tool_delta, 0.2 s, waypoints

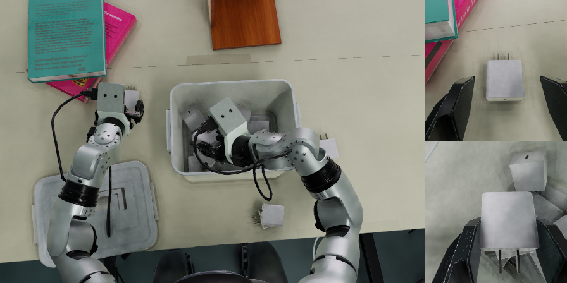R -9 819 238, -60 72 36, 73 30 62, 41. L -189 867 340, 8 62 78, 100 -1 -9, 60. Camera 918, 0 96 28, 100 0 0

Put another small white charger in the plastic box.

R500502499499501500515 L492498520499501500501
